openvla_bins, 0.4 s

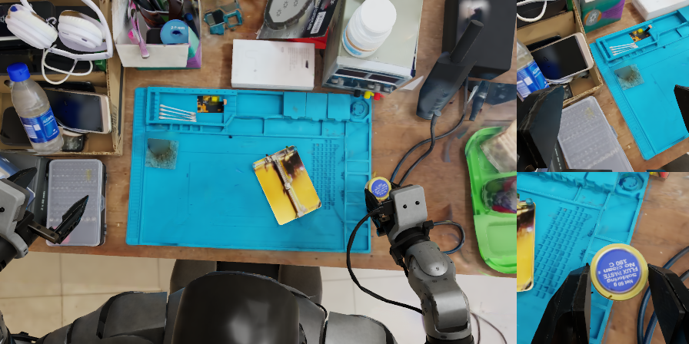R 213 33 786, -24 -67 70, 96 -27 7, 40. L -281 22 629, 37 -64 67, 89 45 -7, 80. Camera 853, 3 -9 -100

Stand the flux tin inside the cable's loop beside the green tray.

160 148 131 127 129 139 0 128 128 128 128 128 128 255
